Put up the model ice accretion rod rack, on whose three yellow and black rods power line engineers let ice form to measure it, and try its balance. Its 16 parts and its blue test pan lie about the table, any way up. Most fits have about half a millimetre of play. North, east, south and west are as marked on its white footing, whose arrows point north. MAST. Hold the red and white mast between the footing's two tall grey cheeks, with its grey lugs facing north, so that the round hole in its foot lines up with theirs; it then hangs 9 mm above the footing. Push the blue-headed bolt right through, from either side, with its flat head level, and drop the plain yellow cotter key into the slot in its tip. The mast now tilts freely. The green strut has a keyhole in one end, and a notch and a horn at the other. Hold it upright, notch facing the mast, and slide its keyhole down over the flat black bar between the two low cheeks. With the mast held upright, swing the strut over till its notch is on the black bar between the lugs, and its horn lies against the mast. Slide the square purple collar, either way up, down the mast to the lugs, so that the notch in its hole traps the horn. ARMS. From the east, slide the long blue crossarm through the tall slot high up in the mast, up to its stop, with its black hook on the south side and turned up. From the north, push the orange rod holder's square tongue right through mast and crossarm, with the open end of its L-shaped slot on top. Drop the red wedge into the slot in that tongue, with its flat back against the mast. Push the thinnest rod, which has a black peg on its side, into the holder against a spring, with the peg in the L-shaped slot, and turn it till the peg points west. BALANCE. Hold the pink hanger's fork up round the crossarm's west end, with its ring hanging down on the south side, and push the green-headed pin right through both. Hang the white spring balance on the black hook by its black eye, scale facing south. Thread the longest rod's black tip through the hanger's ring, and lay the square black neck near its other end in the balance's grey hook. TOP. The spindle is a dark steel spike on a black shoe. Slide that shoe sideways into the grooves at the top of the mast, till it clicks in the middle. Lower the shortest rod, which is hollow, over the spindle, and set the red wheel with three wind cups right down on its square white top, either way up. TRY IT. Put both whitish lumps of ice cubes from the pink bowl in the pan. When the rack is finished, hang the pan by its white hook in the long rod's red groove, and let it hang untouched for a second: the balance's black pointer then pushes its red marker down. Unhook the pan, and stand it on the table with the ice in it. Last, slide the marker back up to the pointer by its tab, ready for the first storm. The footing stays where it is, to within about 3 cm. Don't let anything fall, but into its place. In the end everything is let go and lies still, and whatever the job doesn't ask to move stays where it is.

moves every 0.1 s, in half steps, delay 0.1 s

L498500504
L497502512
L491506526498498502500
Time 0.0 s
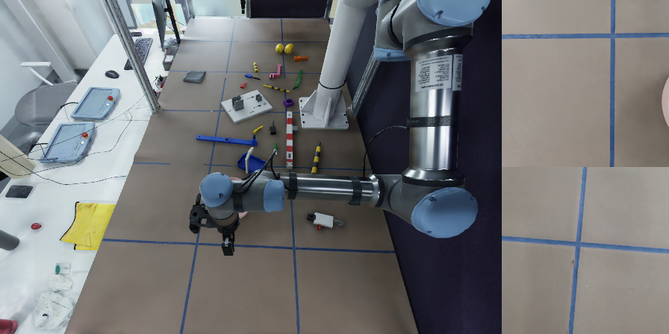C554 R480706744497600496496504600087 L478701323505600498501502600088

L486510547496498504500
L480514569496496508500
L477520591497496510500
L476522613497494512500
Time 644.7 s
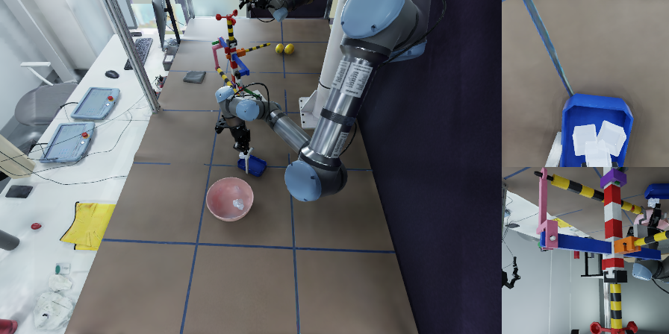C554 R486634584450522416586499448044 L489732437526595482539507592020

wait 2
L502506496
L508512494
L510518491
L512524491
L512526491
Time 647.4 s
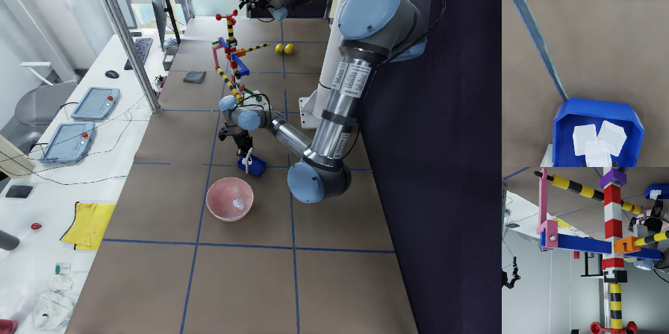C554 R486634584450522416586499448044 L492742436526595482539507592020

L500508500
L500506500
L500504500
hold
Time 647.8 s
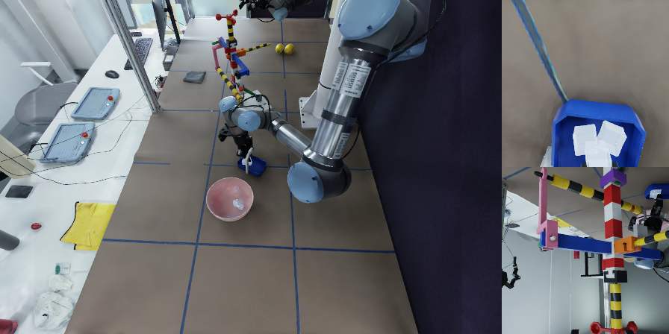C554 R486634584450522416586499448044 L492743436526595482539507592020

hold
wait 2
L498500500500500500514
L500500500500500500513
L500500500500500500513
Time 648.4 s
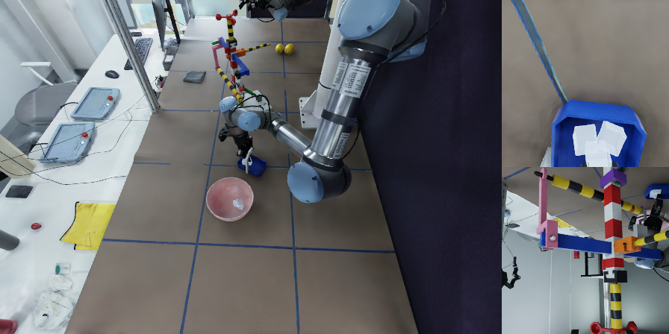C554 R486634584450522416586499448044 L492744436526595482539507592020

L500500500500500500513
L500500500500500500508
hold
hold
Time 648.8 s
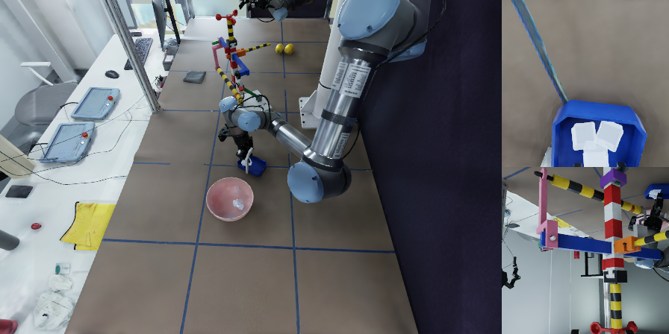C554 R486634584450522416586499448044 L492744435526595482539507592033

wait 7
L500486500
L500470500
L496442496498496500500
L492418492496490502500
L481414481492478504500
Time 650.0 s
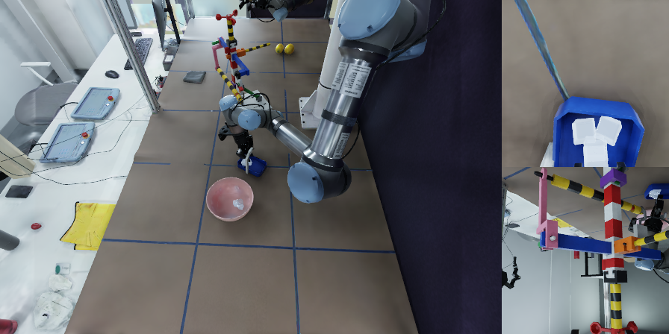C554 R486634584450522416586499448044 L492741435526595482538507592033

L473416473490466507500
L468434468488460507500
L466450466486458507500
L466464466486458507500
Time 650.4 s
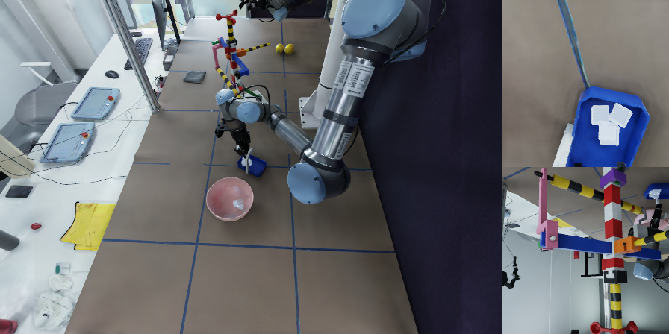C554 R486634584450522416586499448044 L489731433526595481527511595033

L472474471488466507500
L472480471490466507500
L472482469488464507500
L472482467488462507500
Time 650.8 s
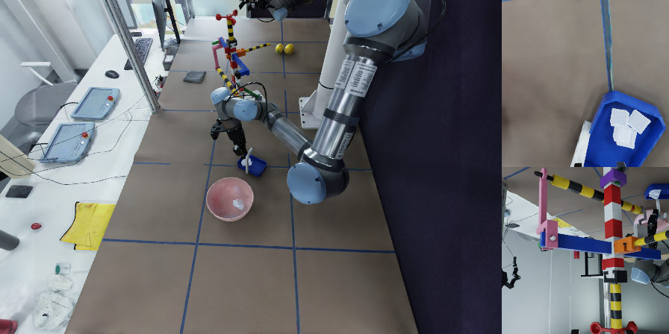C554 R486634584450522416586499448044 L486728429527594480512517598033

L477484473490468505500
L478484471490466505500
L480484467490466507500
L482484463488462507500
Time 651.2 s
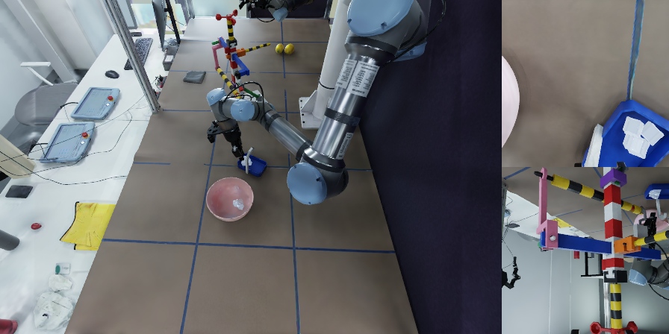C554 R486634584450522416586499448044 L483726425527594480498522598033

L486482459488460507500
L489484452486458507500
L491482452488456507500
L494486462490464507500
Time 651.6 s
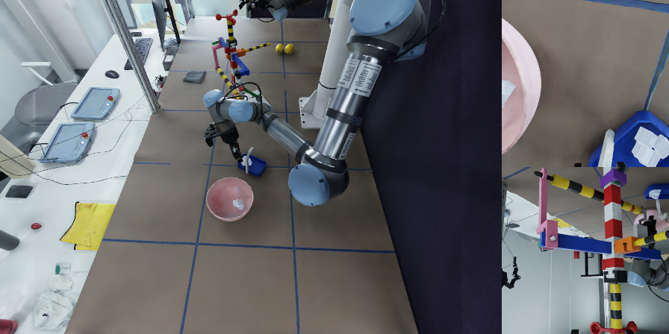C554 R486634584450522416586499448044 L481724421528594480482526595033

L496486462490464507500
L498486462490464507500
L498484458490462507500
L498486464492470504500
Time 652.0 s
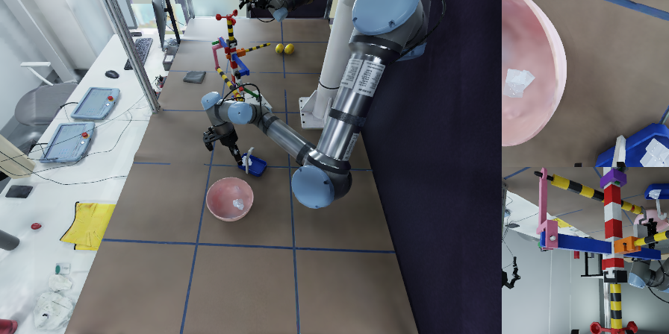C554 R486634584450522416586499448044 L481723416529594480467529590033

L496486462490468505500
L496486460490466505500
L494486458490462507500
L496488466492468506500
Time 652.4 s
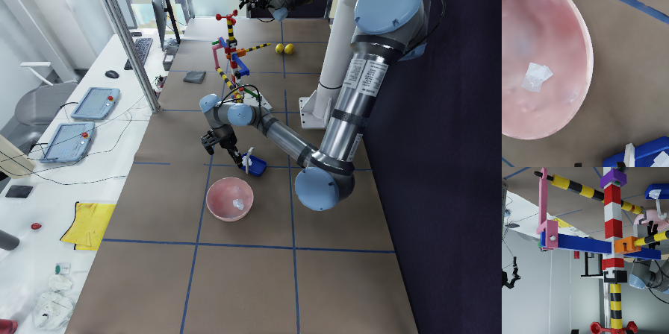C554 R486634584450522416586499448044 L480722412529593480454532583033

L492490464490466507500
L490492462490466507500
L488492459490462507500
L490494466492470504500
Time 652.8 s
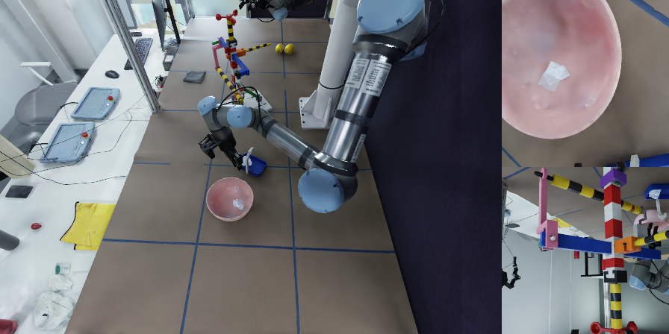C554 R486634584450522416586499448044 L479720407530594481442534574033

L488496463492466504500
L486496463490466505500
L486496459490462507500
L488496467492468504500
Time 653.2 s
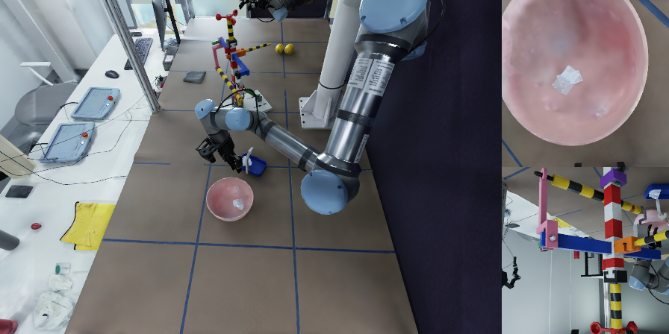C554 R486634584450522416586499448044 L478720403530593482432535564033

L486496465492466504500
L486498463490464505500
L484498459490462507500
L486498465492468504500
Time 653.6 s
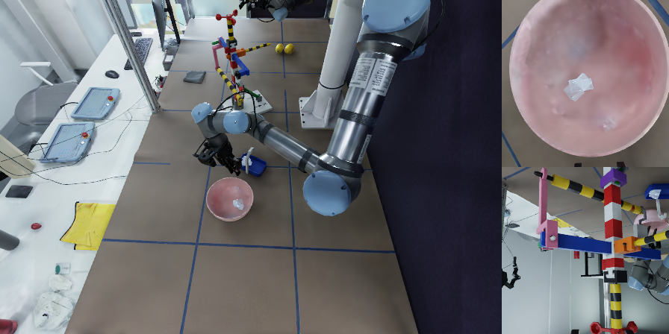C554 R486634584450522416586499448044 L477720399531593482423536553033

L486498463490466505500
L486498463490464505500
L486498461490462507500
L486500459490460507500
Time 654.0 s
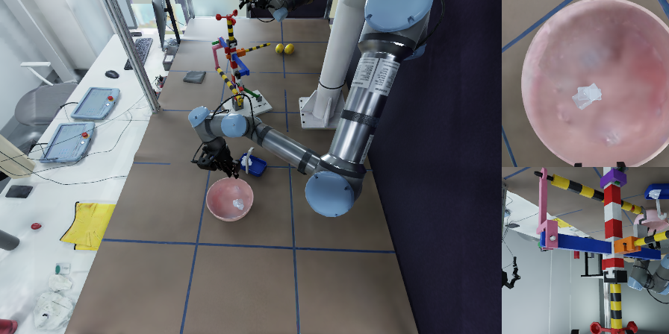C554 R486634584450522416586499448044 L475720395532593483415536540033

L486502459490460507500
L488502461490460505500
L490502466492464504500
L490502468492468504500
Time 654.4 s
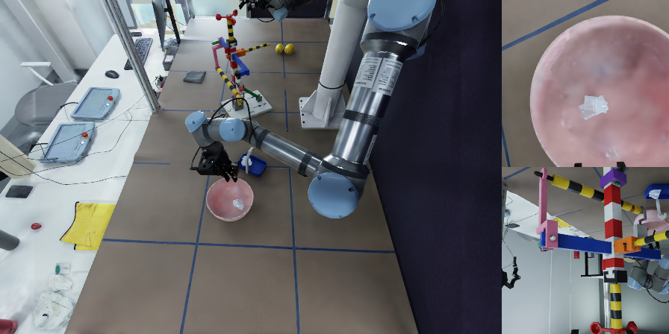C554 R486634584450522416586499448044 L473720390532593484409535524033

L490502470492470504500
L491502472492472502500
L493502474494474502500
L493502476494476502500
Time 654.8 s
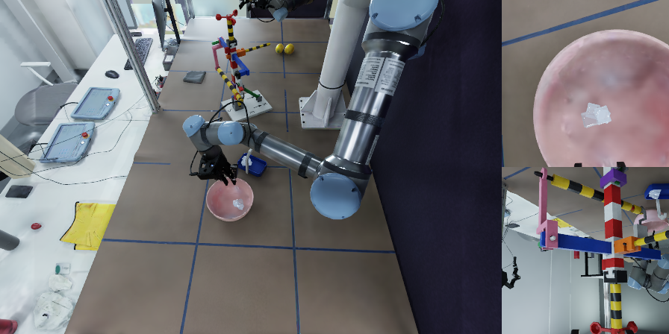C554 R486634584450522416586499448044 L472720387532593485407534511033

L493500480496478502500
L495500484496484502500
L495500486496486502500
L495500486496488502500
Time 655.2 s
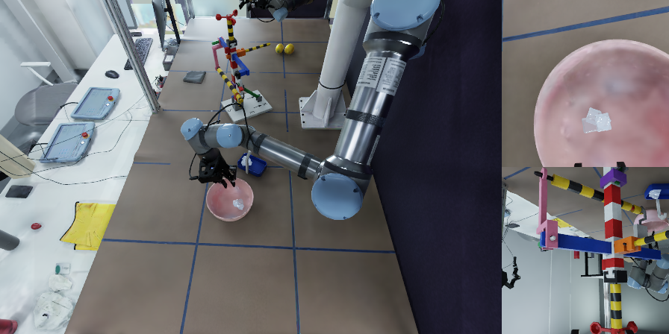C554 R486634584450522416586499448044 L472721384533593486406534502033

L495500486496488502500
L495500486498488502500
L497500486498488502500
L497500488498488502500
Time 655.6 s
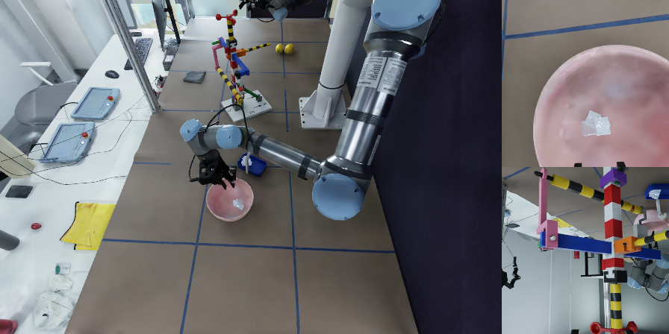C554 R486634584450522416586499448044 L471721383533593486406533497033

L497500490498488502500
L497500490498490502500
L497500490498490500500
L497500490498490500500
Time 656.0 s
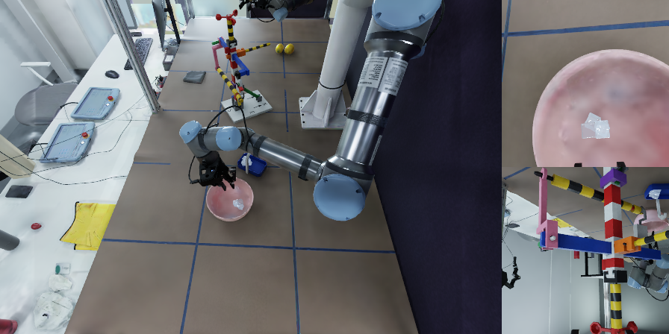C554 R486634584450522416586499448044 L471721382533594487406532493033

L497500490498492500500
L497500490498492500500
L496498492498492502500
L496498492498490502500
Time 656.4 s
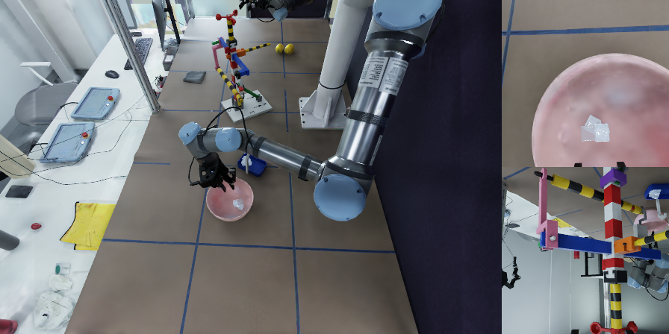C554 R486634584450522416586499448044 L471721381533593487406532489033

L496498492498490502500
L496500492498490502500
L498500492498494500500
L498500494
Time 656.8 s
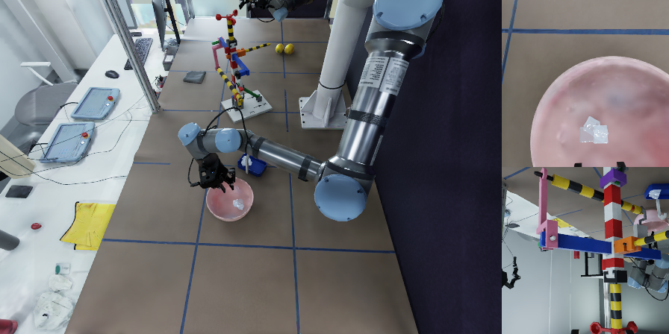C554 R486634584450522416586499448044 L470721380533594488406531485033

L500498496
hold
hold
hold
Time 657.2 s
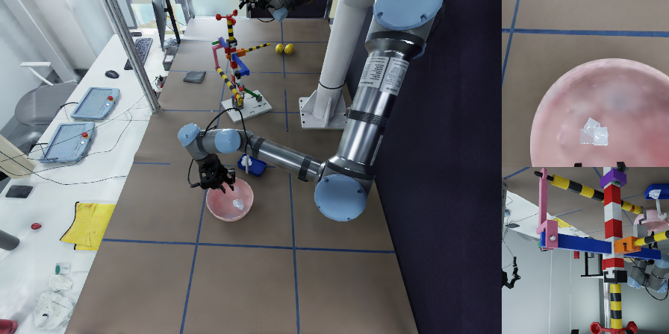C554 R486634584450522416586499448044 L470721380533593488406531484033

hold
hold
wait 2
L504512500500500502527
L508524498500502502527
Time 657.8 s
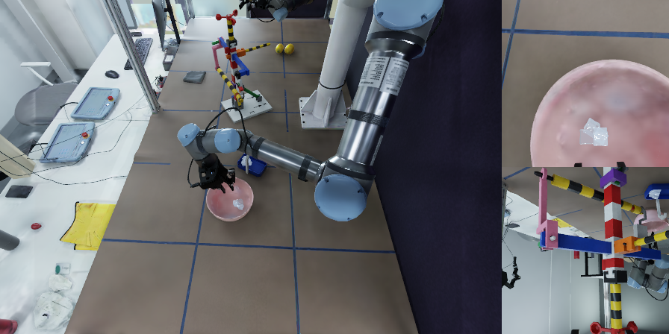C554 R486634584450522416586499448044 L470721379533593488406531484033

L508524498500502502527
L514532497500502500527
L518538495500502500513
L520542495
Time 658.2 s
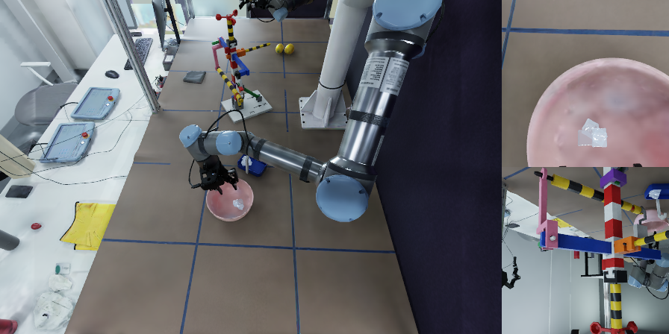C554 R486634584450522416586499448044 L471723379532594488406530485060

L522546495
L518540495
L518540495500502500500
L518542493
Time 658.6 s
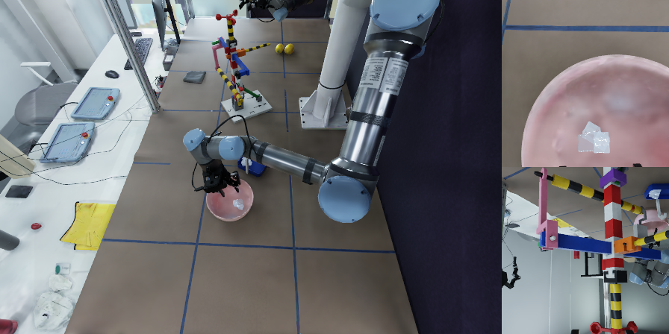C554 R486634584450522416586499448044 L473727379532594488406530485060

L518542493
L518542493
L516540493
L516538493
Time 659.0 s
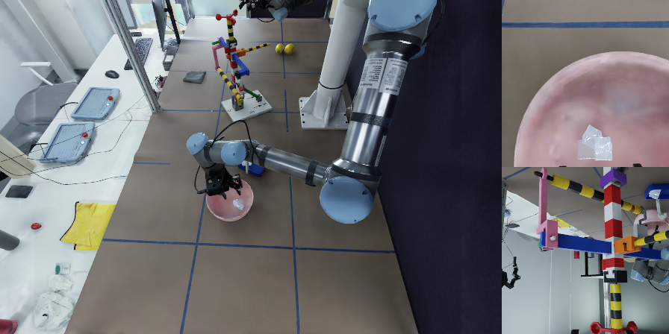C554 R486634584450522416586499448044 L474732378531594487406530486060

L514536495
L514534495
L512530495
L512528495
